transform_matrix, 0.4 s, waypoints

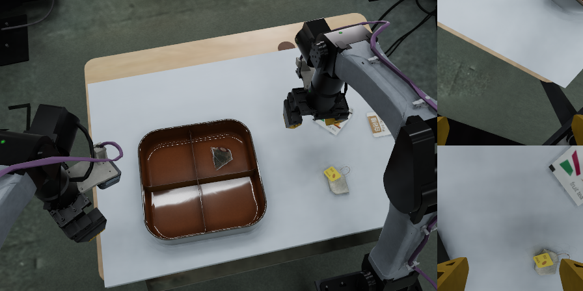R 353 -272 107, -3 2 -100, -9 -100 -1, 67. L 250 223 148, -1 1 -100, -87 -49 0, 92. Camera -3 8 852, 41 -9 -91, -21 -98 0
right matrix: 0.995 -0.094 -0.033 0.353 -0.094 -0.995 0.016 -0.272 -0.034 -0.013 -0.999 0.107; gripper: 0.067
left matrix: 0.493 -0.870 -0.007 0.250 -0.870 -0.493 0.006 0.223 -0.009 0.003 -1.000 0.148; gripper: 0.092

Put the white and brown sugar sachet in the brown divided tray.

right matrix: 0.998 -0.060 -0.006 0.358 -0.060 -0.998 0.001 -0.345 -0.006 0.000 -1.000 0.102; gripper: 0.068
left matrix: 0.493 -0.870 -0.007 0.249 -0.870 -0.493 0.006 0.223 -0.009 0.003 -1.000 0.148; gripper: 0.093
